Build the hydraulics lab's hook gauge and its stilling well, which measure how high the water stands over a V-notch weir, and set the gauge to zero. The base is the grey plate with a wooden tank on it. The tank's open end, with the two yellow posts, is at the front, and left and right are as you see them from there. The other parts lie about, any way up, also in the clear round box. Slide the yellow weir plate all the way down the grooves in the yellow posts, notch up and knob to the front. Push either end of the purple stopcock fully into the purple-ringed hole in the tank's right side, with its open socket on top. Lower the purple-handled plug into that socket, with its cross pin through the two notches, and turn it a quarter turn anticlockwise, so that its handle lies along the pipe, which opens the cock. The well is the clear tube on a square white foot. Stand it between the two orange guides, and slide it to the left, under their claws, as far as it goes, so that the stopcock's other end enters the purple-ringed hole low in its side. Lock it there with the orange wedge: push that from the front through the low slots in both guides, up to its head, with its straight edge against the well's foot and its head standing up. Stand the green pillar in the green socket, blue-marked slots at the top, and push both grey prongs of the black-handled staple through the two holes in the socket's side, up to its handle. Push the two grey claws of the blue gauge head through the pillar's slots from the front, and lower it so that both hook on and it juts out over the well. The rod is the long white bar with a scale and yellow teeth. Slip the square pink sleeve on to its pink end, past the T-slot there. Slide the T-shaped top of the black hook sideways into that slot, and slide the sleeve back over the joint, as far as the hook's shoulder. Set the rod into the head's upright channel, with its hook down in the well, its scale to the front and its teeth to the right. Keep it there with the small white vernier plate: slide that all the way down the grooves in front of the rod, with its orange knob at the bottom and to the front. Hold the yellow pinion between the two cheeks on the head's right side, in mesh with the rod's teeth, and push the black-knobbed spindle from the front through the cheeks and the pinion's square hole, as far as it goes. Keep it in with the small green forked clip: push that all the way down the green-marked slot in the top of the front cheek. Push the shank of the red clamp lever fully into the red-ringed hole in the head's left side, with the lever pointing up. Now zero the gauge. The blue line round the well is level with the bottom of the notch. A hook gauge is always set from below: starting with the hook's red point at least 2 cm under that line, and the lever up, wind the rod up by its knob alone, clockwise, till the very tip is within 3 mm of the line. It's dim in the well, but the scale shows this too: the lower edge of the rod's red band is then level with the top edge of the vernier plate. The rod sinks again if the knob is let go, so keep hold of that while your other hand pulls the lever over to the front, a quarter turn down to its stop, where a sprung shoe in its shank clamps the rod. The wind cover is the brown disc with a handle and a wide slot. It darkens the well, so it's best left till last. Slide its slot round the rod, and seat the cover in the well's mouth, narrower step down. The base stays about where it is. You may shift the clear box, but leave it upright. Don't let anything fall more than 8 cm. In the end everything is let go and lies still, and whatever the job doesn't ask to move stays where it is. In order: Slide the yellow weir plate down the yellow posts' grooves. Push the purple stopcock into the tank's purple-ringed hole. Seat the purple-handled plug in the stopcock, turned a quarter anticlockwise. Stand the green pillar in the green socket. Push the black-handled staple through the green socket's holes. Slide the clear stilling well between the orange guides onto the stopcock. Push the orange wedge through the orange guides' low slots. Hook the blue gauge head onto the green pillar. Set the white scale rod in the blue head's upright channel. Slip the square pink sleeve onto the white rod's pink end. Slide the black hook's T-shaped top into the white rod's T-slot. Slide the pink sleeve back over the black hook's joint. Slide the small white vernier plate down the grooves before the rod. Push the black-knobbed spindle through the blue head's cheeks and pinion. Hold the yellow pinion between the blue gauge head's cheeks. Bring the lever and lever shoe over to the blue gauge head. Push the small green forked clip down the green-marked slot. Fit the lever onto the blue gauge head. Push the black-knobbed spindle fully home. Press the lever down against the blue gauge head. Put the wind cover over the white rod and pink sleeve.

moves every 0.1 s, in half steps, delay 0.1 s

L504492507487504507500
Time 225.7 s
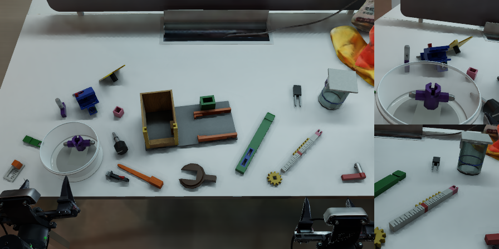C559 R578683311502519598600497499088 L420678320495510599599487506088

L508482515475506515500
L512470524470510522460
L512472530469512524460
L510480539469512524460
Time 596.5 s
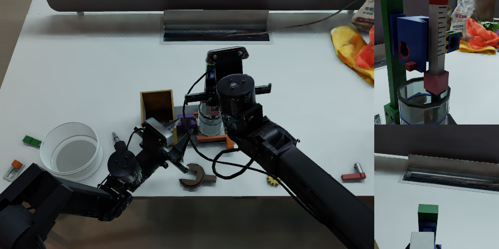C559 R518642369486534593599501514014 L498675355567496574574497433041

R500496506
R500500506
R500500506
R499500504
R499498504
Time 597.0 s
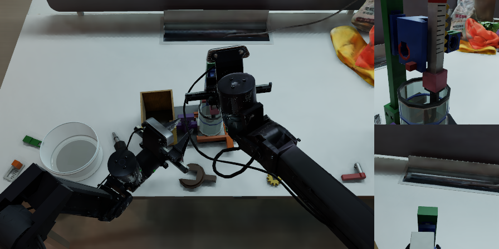C559 R518642369486534593599501514014 L498675355567496574574497433041

hold
hold
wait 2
R499500502
R497502505
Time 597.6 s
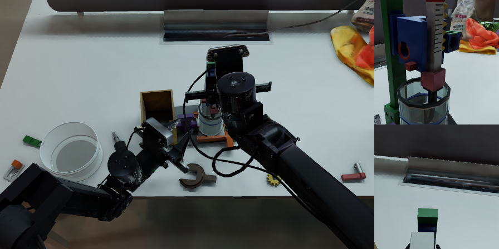C559 R518641370486533593599501514014 L498675355567496574574497433041

R498502507
R498500509
R498500509
R498500509
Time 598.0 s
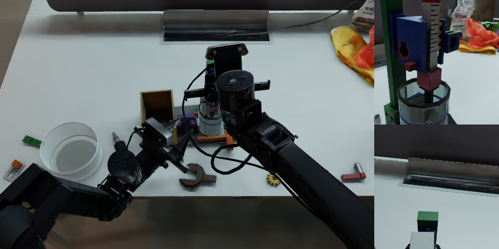C559 R517642371486533593599502514014 L498675355567496574574497433041

R498502509
R500500508
R501502504
hold
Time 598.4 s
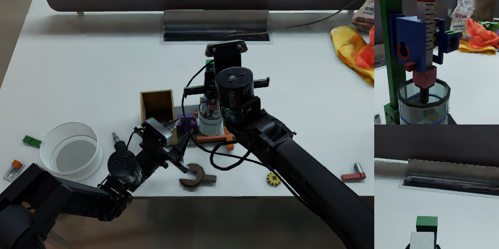C559 R517642373486533593599502514014 L498675355567496574574497433041

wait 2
L496482509499498502494
L493464520498496507494
L475460539493490514500
L459474552487486522500
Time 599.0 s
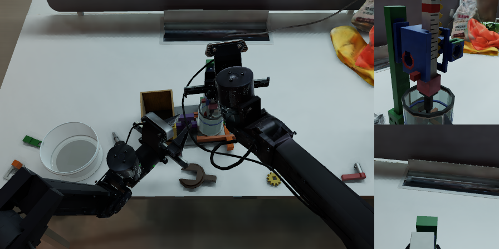C559 R517641373486533593599502514014 L497671358565498576576497434036

L468496537488488518500
L463506532486488520500
L452506537484486525500
L452498537488486519500
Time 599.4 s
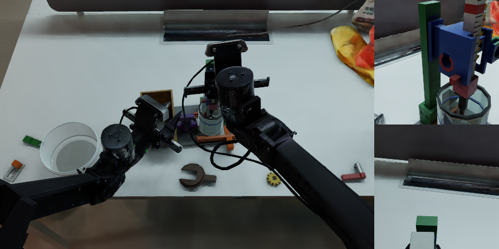C559 R517642373486533593599502514014 L490669365559511580581502441035

L446504532486486520500
L439514530481486523500
L447506526485488520500
L442508523485488520500
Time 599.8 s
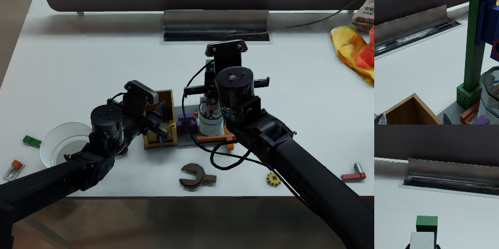C559 R517642373486533593599502514014 L479670372549525584585507448035

L435512521481488523500
L442508517485490520500
L437510512483490521500
L430514509481490521500
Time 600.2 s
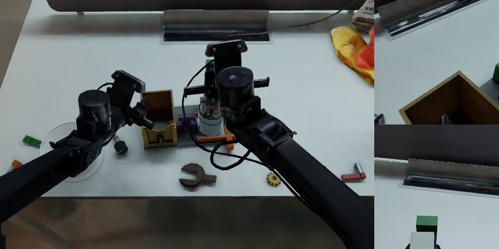C559 R517642373486533593599502514014 L468672376538540583588512454035

L439510505482490519500
L435512502482490517500
L430512499478490518500
L435510498480492518500
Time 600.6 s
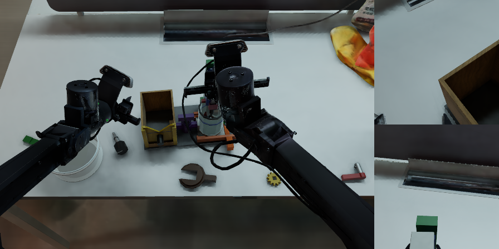C559 R517642373486533593599502514014 L456675377528553580589517458035

L434514492478492518500
L429520489476492519500
L437518487477492516500
L432518484475492517500
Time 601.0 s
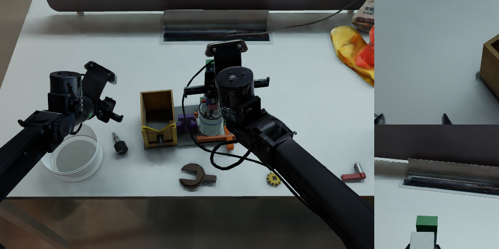C559 R517642373486533593599502514014 L443677377517565574590520461035

L429518481473492515500
L437518479474494513500
L433520474472494513500
L432518470470496514500
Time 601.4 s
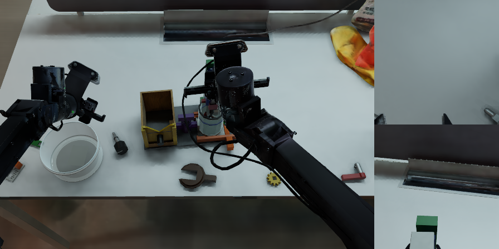C559 R517642373486533593599502514014 L430679374507577564590522463035

L439516472472496511500
L438518466472494511500
L435518463469496510500
L441516463471496509500
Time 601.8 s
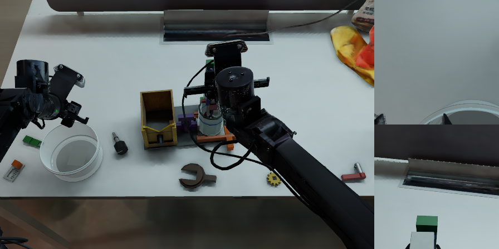C559 R517642373486533593599502514014 L418682370500586551590522463035

L440516459469496508500
L439516456467496506500
L448514457470498505500
L443516453468496504500
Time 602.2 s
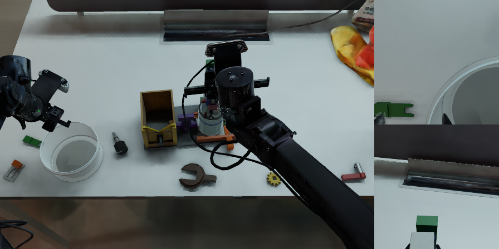C559 R517642373486533593599502514014 L407684364494594535591519463035

L442516451466498503500
L451516455469498502500
L452516450469498500500
L455514454468500498500
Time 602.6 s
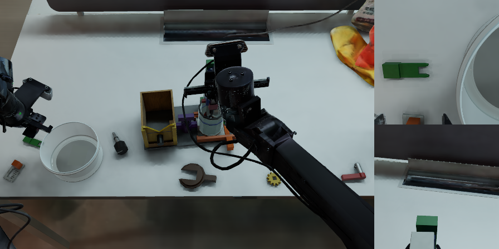C559 R517642373486533593599502514014 L396687357492598518592514463035

L460514456470500497500
L472508464477500500500
L482506470483500498500
L482504471485500498500
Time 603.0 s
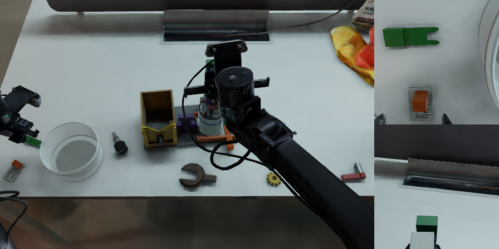C559 R517642373486533593599502514014 L389689352493600504592508462035

L483506473484500496500
L485504475485500498500
L490504478487502497500
L491504480487502497500
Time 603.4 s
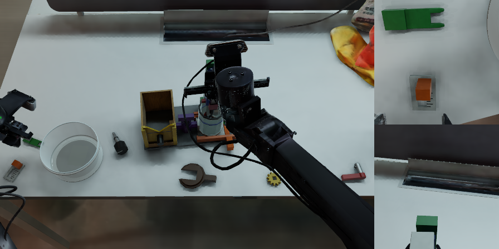C559 R517642373486533593599502514014 L385690349494600498593505462035

L491504480487500497500
L490502478487500497500
L493500479489500499500
L498498484493500498500
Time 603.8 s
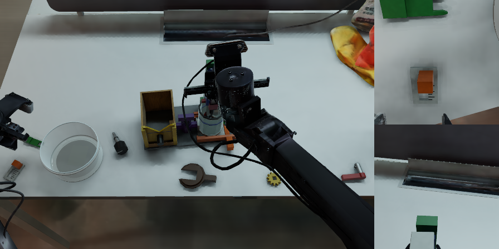C559 R517642373486533593599502514014 L383691347495600493593502463035

L501498489
L504498491
L504498491
L505500488
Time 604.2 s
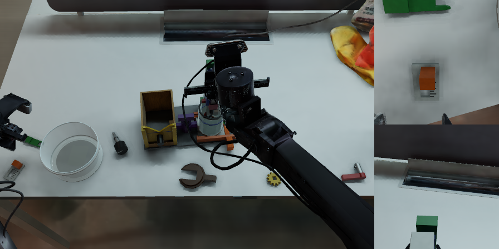C559 R517642373486533593599502514014 L383691347495600492593502463035

L504500493
L503500495
hold
hold
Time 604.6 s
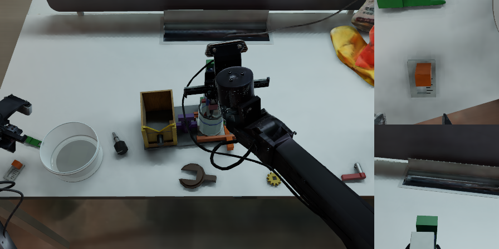C559 R517642373486533593599502514014 L383691346496599490593500462035

hold
L499528494
L495552489500502500500
L492554492
L492540500507502502500
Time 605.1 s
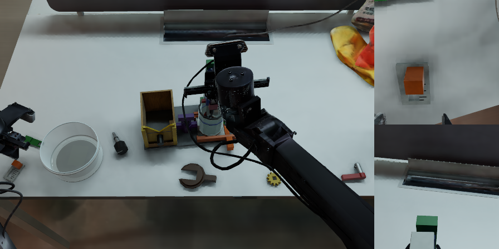C559 R517642373486533593599502514014 L383698343497599488593498462035

L493530504507502502500
L495526503
L497516505
L497514505
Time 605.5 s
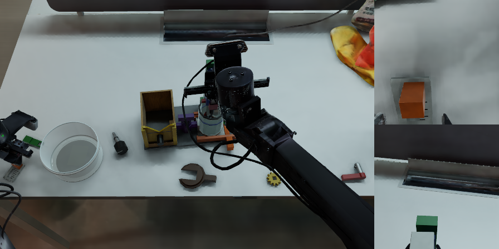C559 R517642373486533593599502514014 L382705342497599489592499461035

L497512505
L499514502
L499514502
L499516502
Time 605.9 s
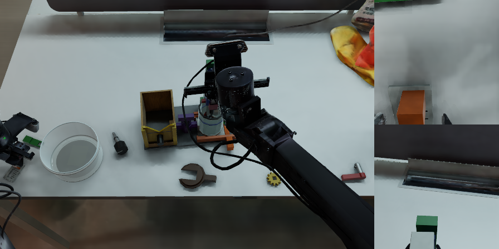C559 R517642373486533593599502514014 L382707342496599490592500461035

L497516503
L496514501
L499510502
L499506502
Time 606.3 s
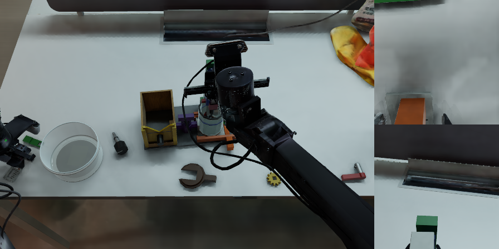C559 R517642373486533593599502514014 L382709342496599491592500461035

L499504502500500500465
L500502502500500500465
L500502502500500500480
L500502502500500500486
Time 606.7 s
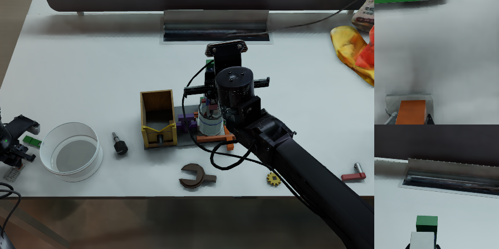C559 R517642373486533593599502514014 L382709342496599491592500461016

L500502502500500500486
L500502502500500500486
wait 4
L499478502
L500454502
L502416508505496503490
L502392514508494506490
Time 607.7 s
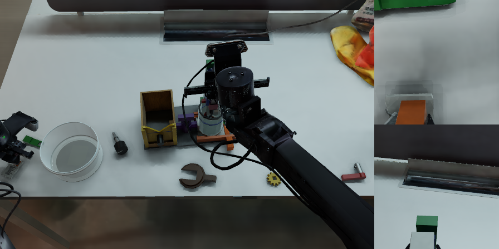C559 R517642373486533593599502514014 L381705344496600491592500461016

L505396528518486512490
L509416535523480519490
L510442539528476520490
L508452548532474521490
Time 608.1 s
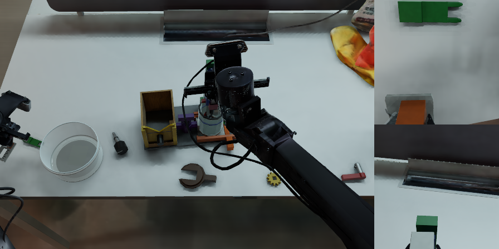C559 R517642373486533593599502514014 L383690350489599502595511469016

L509462551535474518490
L511468551537472517490
L513470552539472515490
L514468554542472512490
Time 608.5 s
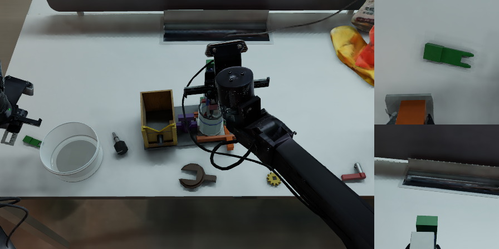C559 R517642373486533593599502514014 L386685358478596519596525487016

L518468555543472508490
L520466553543472506490
L523466552542472504490
L527466551544474503490
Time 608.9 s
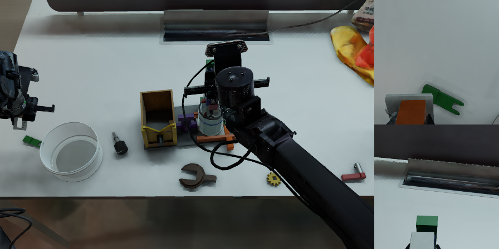C559 R517642373486533593599502514014 L391682368470588536595529508016

L531464548545474499490
L531462548547474496490
L534460545546474495490
L536460543546474493490
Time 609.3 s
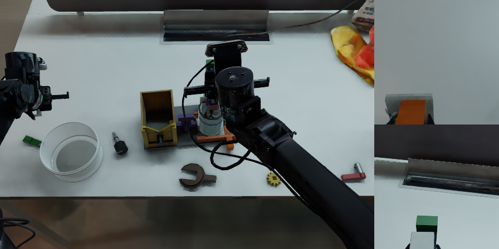C559 R517642373486533593599502514014 L399680376466579552594523527016

L539460540547476488490
L538458538546476486490
L542458535546478484490
L545458530547478484490
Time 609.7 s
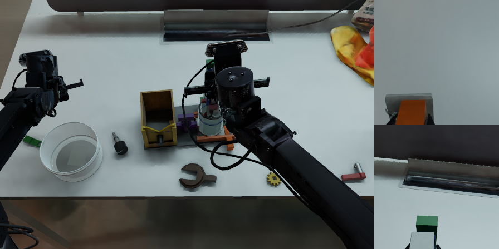C559 R517642373486533593599502514014 L408677383464567565591508542016

L546456527546480480490
L546454526546480478490
L547454523544482477490
L548456519543482475490
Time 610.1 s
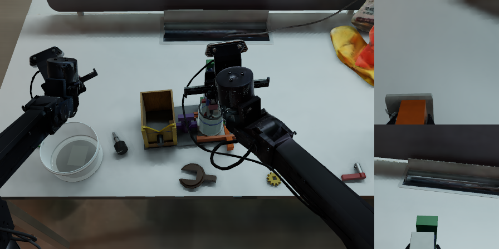C559 R517642373486533593599502514014 L418674388465555576586486550016

L549458514543482473490
L549458512542484471490
L550460510540484469490
L550460508540486469490
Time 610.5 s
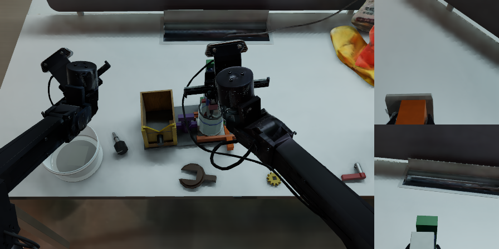C559 R517642373486533593599502514014 L430670390467543584578462550016

L528470505528490481490
L523476502524490481490
L525476500524490480490
L527476499524490480490
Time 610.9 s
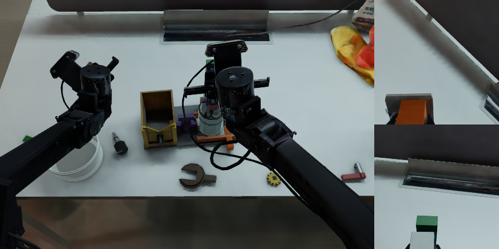C559 R517642373486533593599502514014 L437667391469535588569444546016

L518480499517494485490
L510480499514494488490
L510482498514494488490
L508482498514494488490
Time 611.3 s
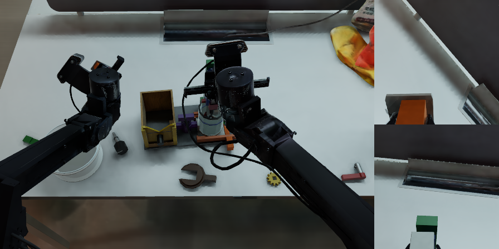C559 R517642373486533593599502514014 L442666391470530591563435543016

L510484499514494488490
L510482498514494490490
L510484498512494491490
L510482498512496491490
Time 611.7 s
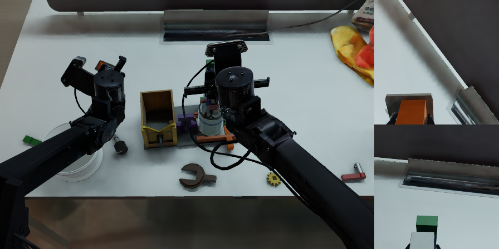C559 R517642373486533593599502514014 L445665391471527592558429540016

L502484500509496494490
L496486499507496496490
L494488500506496499490
L494486500506496499490
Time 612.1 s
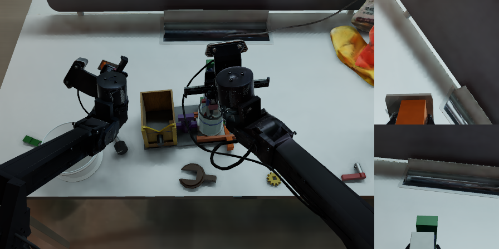C559 R517642373486533593599502514014 L447665391471526592556426538016

L494486500506496499490
L494488500504496499490
L496490499
L498492499
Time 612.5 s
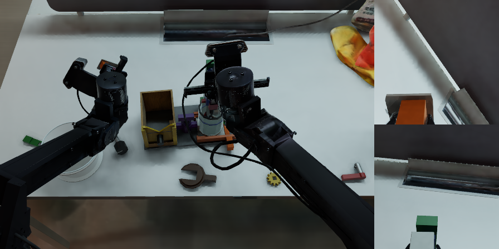C559 R517642373486533593599502514014 L446664391470525592555426538016

L498492500
L498494500
L500494500
L500494500
L500494500
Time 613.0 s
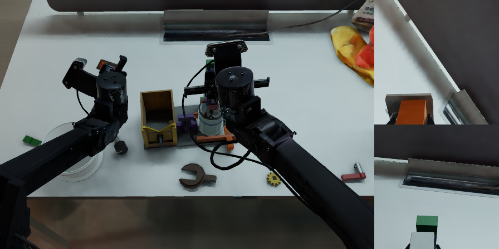C559 R517642373486533593599502514014 L446664391470525592555426538016

hold
hold
hold
L522496497509498487490
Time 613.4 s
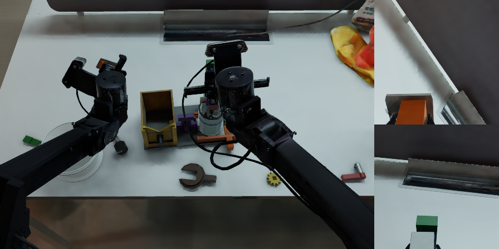C559 R517642373486533593599502514014 L446663391470524592555425537016

L544492493520498474490
L559490489526498465490
L557498488526500463490
L554500484523500461490
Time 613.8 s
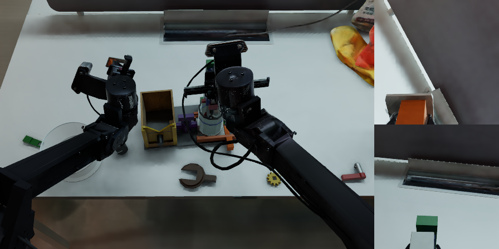C559 R517642373486533593599502514014 L454660390472517595542414528016

L554498484523500461490
L553498482521500462490
L551500481521500460490
L550502479521502460490
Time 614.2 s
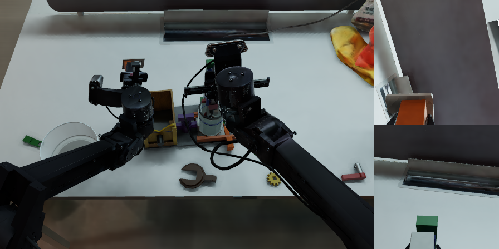C559 R517642373486533593599502514014 L464658386475509596520403514016

L550502479519502460490
L550502477519502460490
L547502476518504458490
L547504474518504458490
